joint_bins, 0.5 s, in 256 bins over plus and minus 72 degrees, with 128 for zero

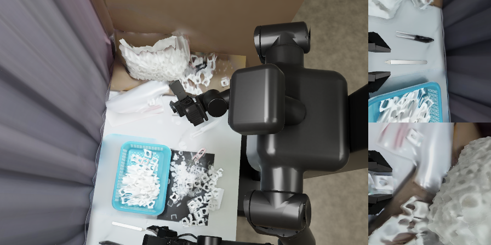R joints 19 -5 23 -104 -50 8 -74, 309 -194 23, 37 -44 -82, -78 -63 -1, 37. L joints 31 23 17 -126 21 54 -9, 350 369 106, 68 -7 -73, -10 -99 0, 32. Camera 232 228 1366, 3 -24 -97, -99 -10 0

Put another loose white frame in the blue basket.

126 124 132 130 125 124 127 80 128 128 128 128 128 128 128 82
